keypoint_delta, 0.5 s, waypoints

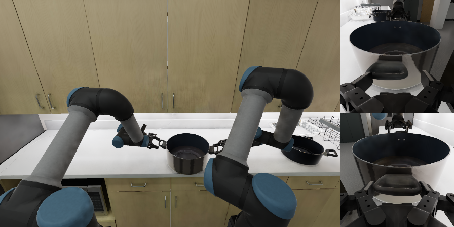R 305 668 879, -92 38 13, 14 0 99, 74. L -80 662 934, 92 38 -12, -13 1 -99, 85. Camera 800, 0 41 91, 100 0 0

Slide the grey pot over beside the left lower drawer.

R500500500506500540495500461 L509504498500500498500501498
